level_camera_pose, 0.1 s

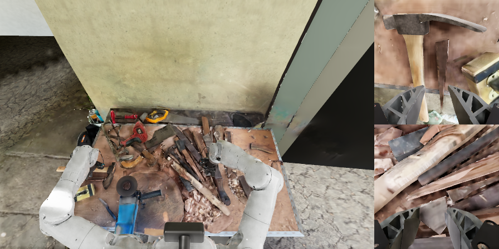R 130 1094 532, -23 97 0, -15 -3 99, 34. L -570 1057 508, -29 95 10, -3 10 -99, 32. Camera 1174, 1 77 64, 100 -1 0
R533773383477597500485497599034 L358764377471595510497510401032

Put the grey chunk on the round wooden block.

R510776372477597496474498597028 L358764377471595510497510401033
